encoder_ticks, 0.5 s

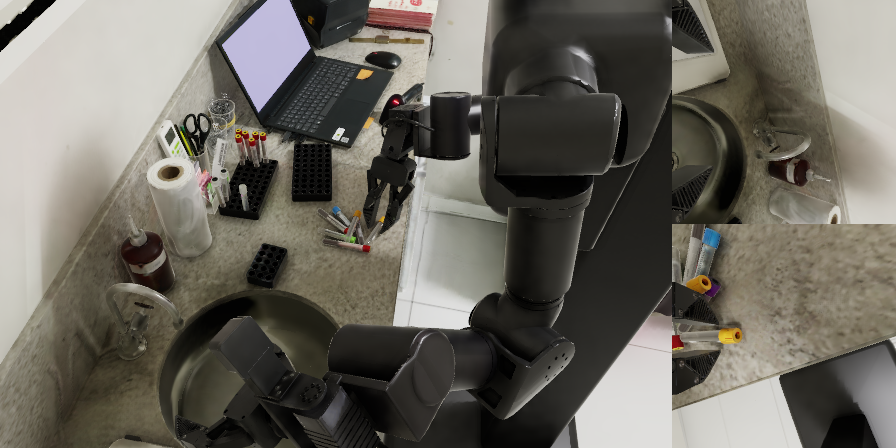R joints 26 -16 30 -133 -114 -51 -72, 206 -84 22, 13 37 -92, -94 34 0, 26. L joints 3 8 47 -130 -31 47 -91, 376 442 241, 76 -31 -58, -38 -92 -1, 103. Camera 145 741 932, 12 -66 -74, -98 -18 0
2340,1867,2390,537,755,1463,1224,26,2085,2139,2582,567,1693,2585,1007,103

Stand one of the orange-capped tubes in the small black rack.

2313,1828,2422,538,712,1421,1256,0,2085,2139,2582,567,1693,2585,1007,103
